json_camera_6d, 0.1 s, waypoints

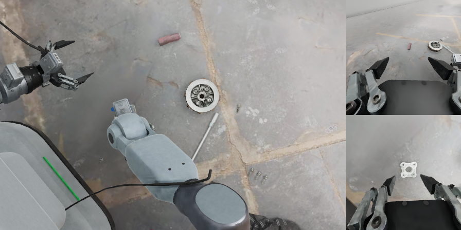R -112 58 1250, -1 5 100, 94 -33 3, 69. L -245 -160 1082, 69 -41 59, 53 85 -3, 101. Camera 1309, 0 -6 -100
{"right": {"position": [-0.112, 0.058, 1.250], "rotation": [-0.329, -0.943, 0.047, 0.944, -0.328, 0.027], "gripper": 0.069}, "left": {"position": [-0.245, -0.160, 1.082], "rotation": [0.492, -0.333, -0.805, 0.527, 0.850, -0.029], "gripper": 0.101}}

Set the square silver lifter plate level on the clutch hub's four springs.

{"right": {"position": [-0.106, 0.059, 1.262], "rotation": [-0.331, -0.942, 0.054, 0.944, -0.330, 0.019], "gripper": 0.068}, "left": {"position": [-0.245, -0.160, 1.082], "rotation": [0.492, -0.333, -0.805, 0.527, 0.850, -0.029], "gripper": 0.101}}
